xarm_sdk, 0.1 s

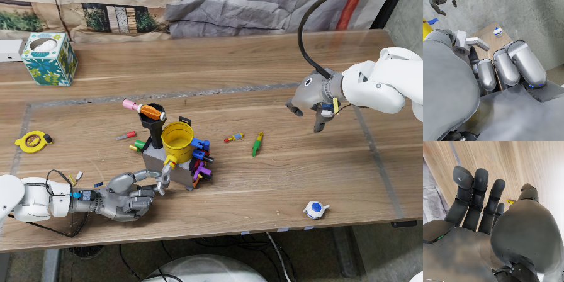R 504 -275 209, -14 5 -99, 89 43 -10, 47, tips -69 134 238, -71 194 236, -92 134 186, -105 129 163, -107 127 139. L 412 81 126, -4 -88 47, -20 -46 -87, 25, tips -70 144 218, -70 180 219, -36 153 135, -15 153 131, 1 157 123. Camera 23 -17 876, 55 -3 -84, -5 -100 0
right.set_servo_cartesian([503.9, -275.0, 208.5, -174.0, -5.9, 115.3])
right.set_gripper_position(423)
right.move_thumb(-69.1, 134.3, 238.1)
right.move_index(-70.6, 194.0, 236.0)
right.move_middle(-91.8, 134.0, 185.8)
right.move_ring(-105.1, 129.3, 162.5)
right.move_little(-107.3, 127.3, 139.0)
left.set_servo_cartesian([411.8, 80.5, 126.4, -61.5, -9.0, 172.6])
left.set_gripper_position(221)
left.move_thumb(-70.5, 143.5, 218.5)
left.move_index(-69.7, 180.5, 219.2)
left.move_middle(-35.6, 153.0, 135.1)
left.move_ring(-15.1, 153.5, 130.7)
left.move_little(1.2, 157.3, 123.1)

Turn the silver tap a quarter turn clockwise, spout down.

right.set_servo_cartesian([504.0, -274.9, 208.5, -174.0, -5.9, 115.3])
right.set_gripper_position(449)
right.move_thumb(-69.2, 134.6, 238.1)
right.move_index(-70.8, 193.4, 235.9)
right.move_ring(-105.0, 129.3, 162.4)
left.set_servo_cartesian([411.8, 79.5, 127.4, -61.1, -8.4, 172.5])
left.set_gripper_position(0)
left.move_middle(-35.6, 153.1, 134.9)
left.move_little(1.2, 157.2, 123.2)
